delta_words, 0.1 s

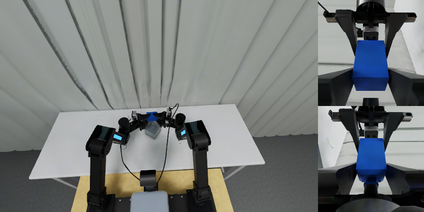R -32 794 563, -91 2 41, -1 -100 2, 46. L -65 794 557, 82 1 57, 0 100 -2, 46. Camera 1002, 0 77 64, 100 0 0

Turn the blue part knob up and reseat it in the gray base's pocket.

R right 0 tipaway 0 close 13 L right 0 tipaway 0 close 10
